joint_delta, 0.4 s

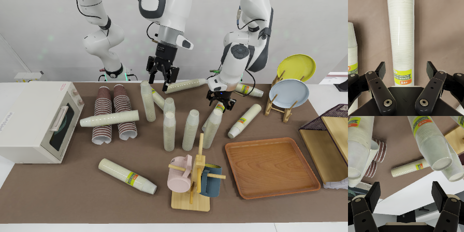R joints 43 -5 4 -110 -34 109 -76, 470 -88 307, 45 -27 -85, 69 71 14, 76. L joints -9 -12 -24 -143 -9 133 15, 401 216 84, -1 -2 -100, -58 -81 3, 77. Camera 976 -44 797, -59 3 -81, 2 100 2

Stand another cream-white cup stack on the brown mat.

R416544394536804507379500 L506493496490513508476499
